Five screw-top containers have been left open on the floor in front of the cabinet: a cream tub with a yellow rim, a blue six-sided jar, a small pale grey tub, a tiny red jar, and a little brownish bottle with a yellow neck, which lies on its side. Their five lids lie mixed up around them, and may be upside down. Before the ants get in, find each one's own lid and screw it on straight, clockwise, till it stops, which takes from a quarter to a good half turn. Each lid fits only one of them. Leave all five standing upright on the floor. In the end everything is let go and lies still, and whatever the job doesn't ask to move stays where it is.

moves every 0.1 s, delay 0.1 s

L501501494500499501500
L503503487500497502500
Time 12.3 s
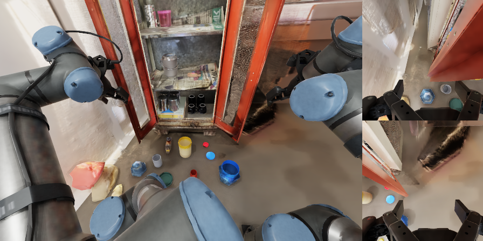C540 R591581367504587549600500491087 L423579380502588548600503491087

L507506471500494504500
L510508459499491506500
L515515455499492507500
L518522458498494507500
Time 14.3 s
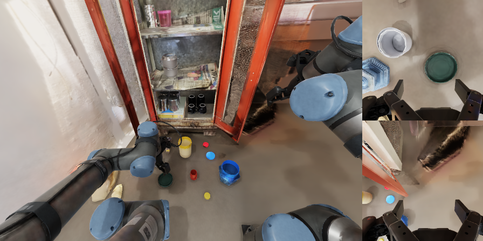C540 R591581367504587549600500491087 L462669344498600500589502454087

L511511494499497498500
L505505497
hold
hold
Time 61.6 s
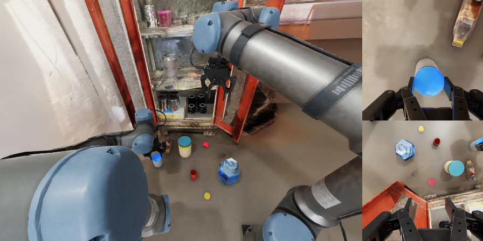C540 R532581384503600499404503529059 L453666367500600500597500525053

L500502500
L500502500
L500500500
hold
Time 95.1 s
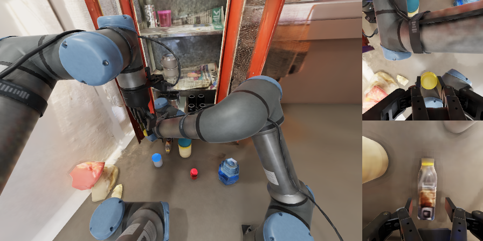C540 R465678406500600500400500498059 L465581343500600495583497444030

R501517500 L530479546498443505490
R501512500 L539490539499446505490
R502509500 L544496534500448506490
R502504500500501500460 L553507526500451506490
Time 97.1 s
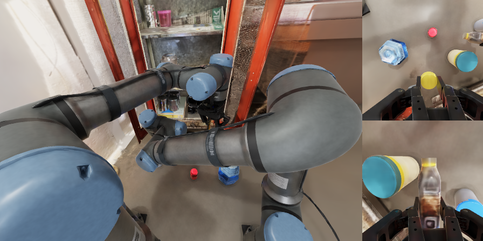C540 R474656375519593532449537422035 L529615366498600498411500546030

R546475481512458473490 L502504499500495500490
R552478486513460470490
R552478487513462468490
R550481487512466465490
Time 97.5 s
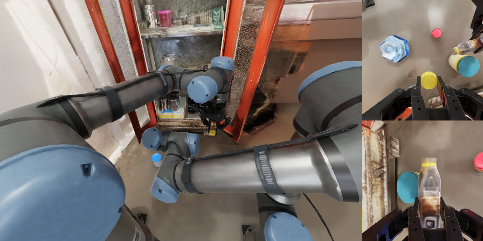C540 R492648369527577557510557419035 L529616366498600498409500542030

R548484487512469463490
R543489486512474460490
R541491485513477458490
R537495484513482457490
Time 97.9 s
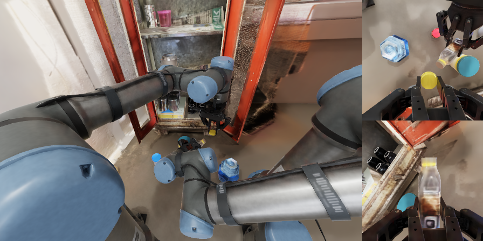C540 R509643365536551578563549440035 L529616366499600498409500542030

R535498483513485456490
R532500483512490457490
R530501483512493458490
R522501487509497469490
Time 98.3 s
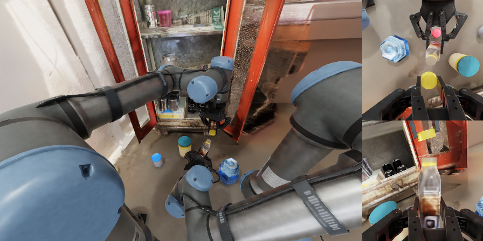C540 R521642359541516590589515457035 L529616366499600498409500542030

R515501491506498478490
R506500496502500491490
R503500498501500496490
hold
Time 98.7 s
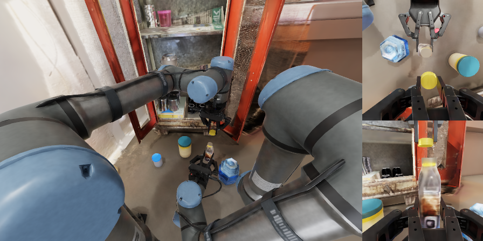C540 R525643357542503591591499458035 L529616366499600498409500542030

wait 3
L498501495
L496502490
L492505478
L489507470
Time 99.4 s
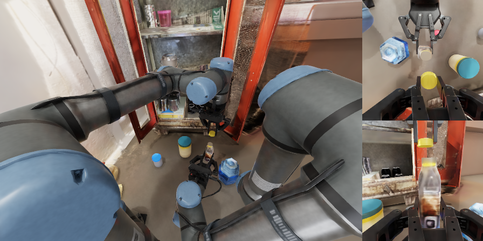C540 R525643357542503591591500458035 L528617363499600498409500542030

L491510472
L494511481499500500490
L498510493
L499507497
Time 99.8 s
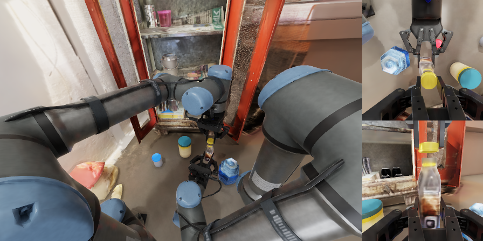C540 R525643357542503591591500458035 L525621355498600497409500542030

L500503500
hold
hold
hold
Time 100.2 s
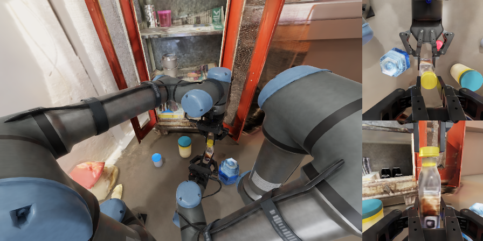C540 R525643357542503591591500458035 L525622355499600497409500542030

hold
L500501500
L500502500
L500503500
L500503501
L500503500
L500503500
L500503500
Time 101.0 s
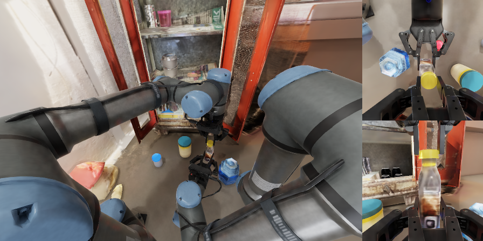C540 R525643357542503591591500458035 L525623355499600497409500542030

L500502500
L500503500
L500503500
L501503500
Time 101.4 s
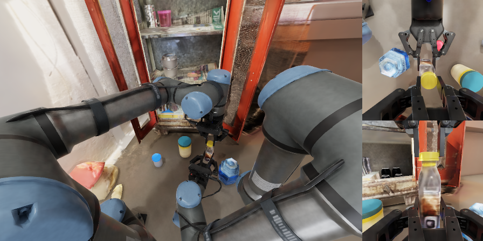C540 R525643357542503591591500458035 L525623355499600497409500542030

L500500500
hold
L500499500
hold
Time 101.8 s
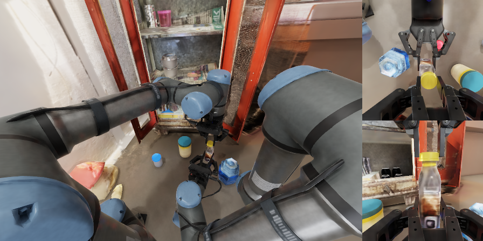C540 R525643357542503591591500458035 L525623355499600497409500542030

hold
L500500500500505499490
L500501500500509499490
L500502500500523499490
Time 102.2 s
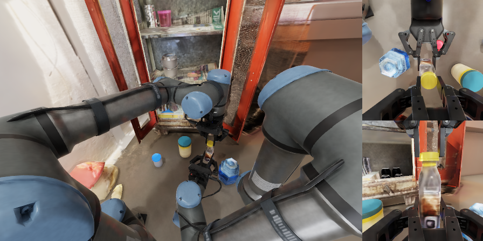C540 R525643357542503591591500458035 L525623355499600497412501547030

L500502500500533499490
L500502500500542499490
L500501500499541499490
L500500500499541499490
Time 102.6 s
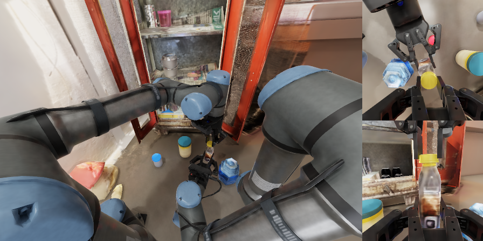C540 R525643357542503591591500458035 L525624355499600497441502581030

L500500500499541499490
L500500500500542499490
L500500500500500500490
L500500500500500500490
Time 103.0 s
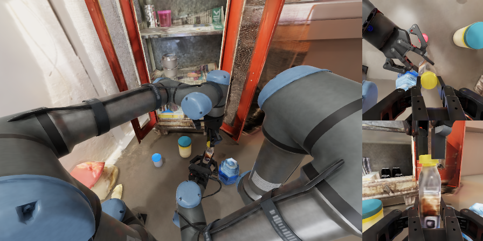C540 R525643357542503591591500458035 L525624355499600497481503598030

L500500500500494500490
L500500500500512500490
hold
L500500500500490500490
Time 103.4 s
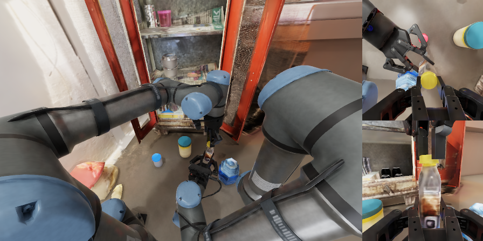C540 R525643357542503591591500458035 L525624355499600496476503597030

L500499500500480500490
L500500500500483500490
L499501501501493501490
L499502501
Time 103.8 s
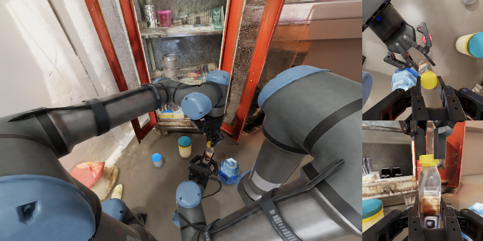C540 R525643357542503591591500458035 L525624355499600496460503592030

L500502500
L500503500
L500504499
L500500500
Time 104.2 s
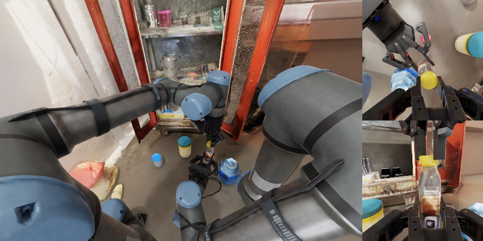C540 R525643357542503591591500458035 L526624355499600497460502592030

L500500500
L500499500
hold
hold
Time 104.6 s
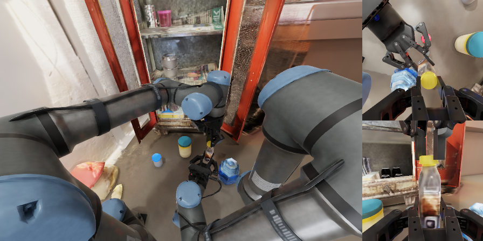C540 R525643357542503591591500458035 L526624355499600497460502592030

L500500499500509499490
L499500498500517499490
L499500498500532498490
L499500499500541499490
L500500499500548499490
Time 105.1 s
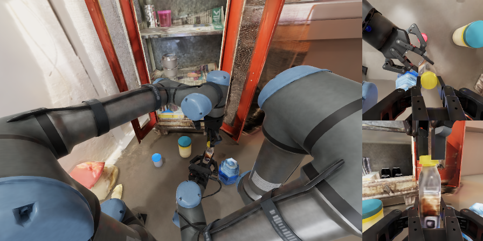C540 R525643357542503591591500458035 L525624355500600497492503600030

L500500499500548499490
L500500499499547499490
L500500500499548499490
L500500500499545499490
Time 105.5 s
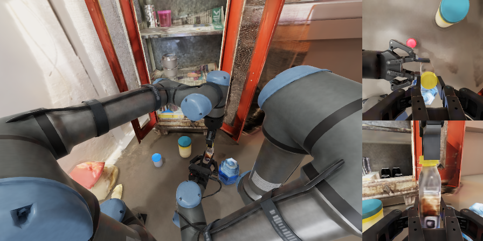C540 R525643357542503591591500458035 L525624354499600497550503587030

L500500500500542499490
L500500501500536499490
L500500500500500500490
L500500500500500500490
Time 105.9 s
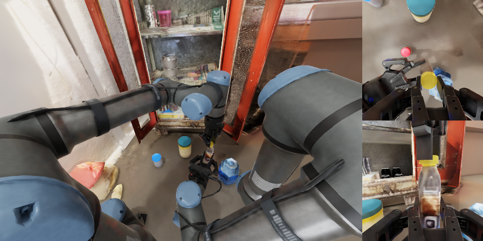C540 R525643357542503591591500458035 L525624354499600497581503559029

L500500500500496500490
L500500500500510500490
hold
hold
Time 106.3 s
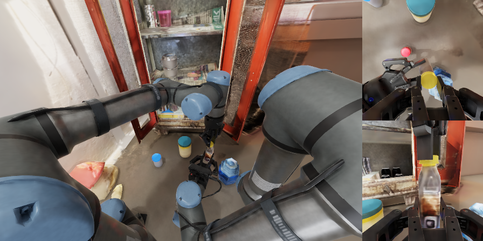C540 R525643357542503591591500458035 L525624354499600497579503562029

hold
hold
R500500500500500500525
R500500500500500500525
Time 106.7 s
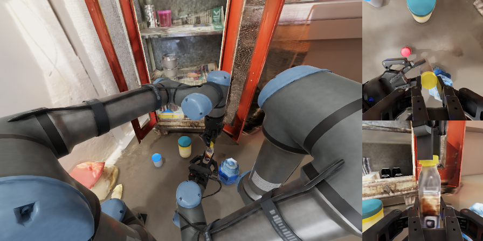C540 R525643357542503591591500458035 L525624354499600497579503562029

R500500500500500500525
R500500500500500500517
R499499496
R498499491499500501500
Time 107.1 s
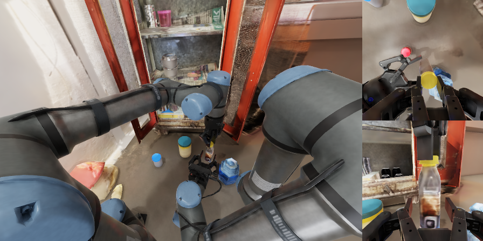C540 R525643356542503591591500458059 L525624354499600497579503562029

R495499488 L502500504
R493500489500500500500 L504500509
R495501494 L510503520
R498501497 L514505528500501499490
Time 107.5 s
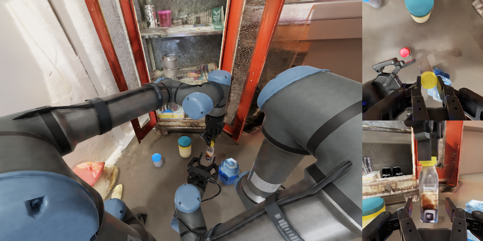C540 R523642353542503591591500458059 L527624357499600497579503562029

L521527532501504500490
L525547530502507501490
L525562528502502500490
L521562528502496499490
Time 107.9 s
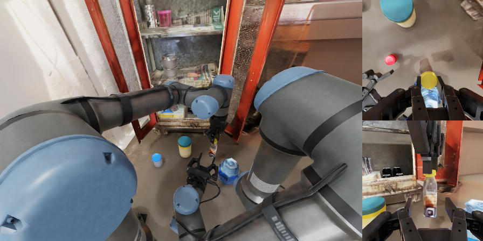C540 R523642353542503591591500458059 L535638368498600499582502557029

L511549518501494498490
L505538510
L499521501
L500515501
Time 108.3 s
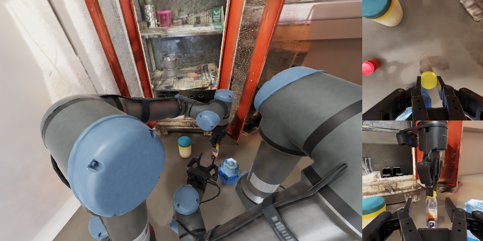C540 R523643353542503591591500458059 L538652373500600500579500561029

L499507500
L499504500
hold
hold
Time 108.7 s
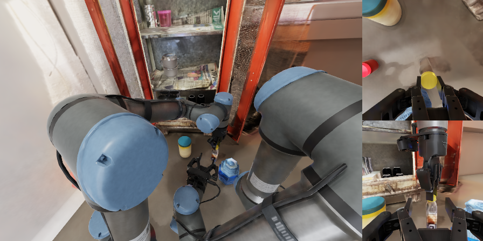C540 R523643353542503591591500458059 L538654373500600500579500561029

hold
L499501500
L499502500
hold
L500502500
hold
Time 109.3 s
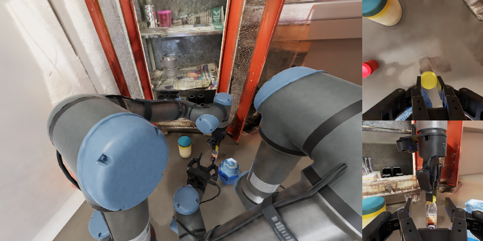C540 R523643353542503591591500458059 L538654373500600500579500562029

L500503500
L500503500
L500504500
L500503500
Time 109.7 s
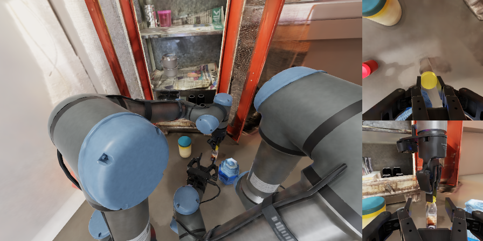C540 R523643353542503591591500458059 L538655373500600500579500562029

L500503500
L500500500
hold
L500499500
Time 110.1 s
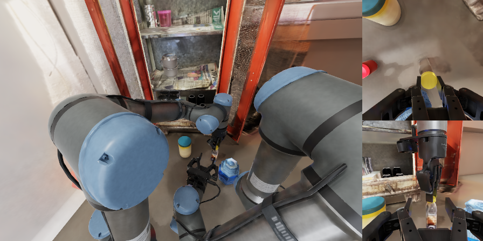C540 R523643353542503591591500458059 L538655373500600501579500562029

hold
hold
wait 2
L500500500500500500525
L500500500500500500525
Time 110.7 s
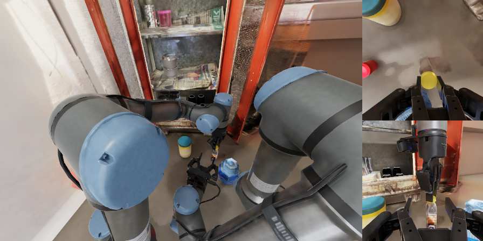C540 R523643353542503591591500458059 L538655373500600500579500562029

L500499500500500500525
L500499500500500500518
L500495500500500500506
L500491500
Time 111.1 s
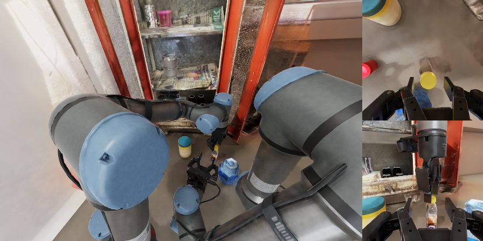C540 R523643353542503591591500458059 L538655373500600500579500562054

L500478500
L500469500
L500462500
L500463500
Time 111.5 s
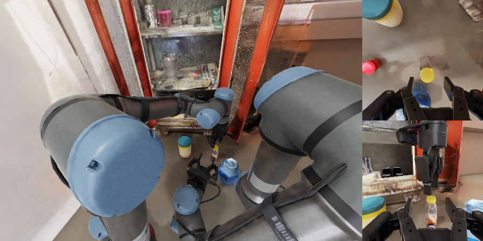C540 R523643353542503591591500458059 L538646373500600500579500562054

L500471500
L500480500
L500491500
L500496500
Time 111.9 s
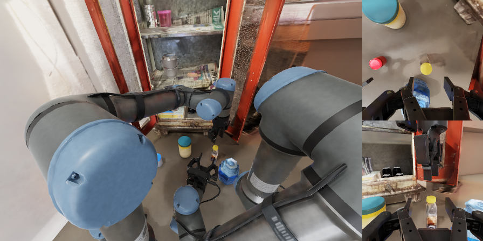C540 R523643353542503591591500458059 L538638373500600500579500561054

hold
hold
hold
hold
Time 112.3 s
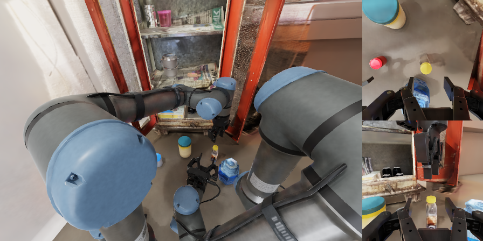C540 R523643353542503591591500458059 L538637373500600500579500561054

hold
hold
hold
hold
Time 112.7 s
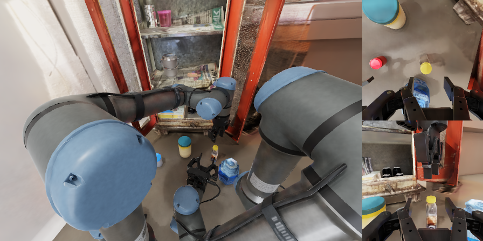C540 R523643353542503591591500458059 L538637373500600500579500561054

hold
hold
hold
hold
